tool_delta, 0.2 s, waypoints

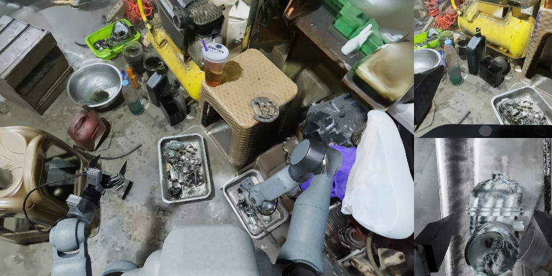R 198 1397 317, -9 99 12, 84 1 55, 77. L -335 953 377, 22 27 94, 97 0 -23, 101. Camera 1474, 1 90 43, 100 -1 0

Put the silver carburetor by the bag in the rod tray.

R499502486504499485510
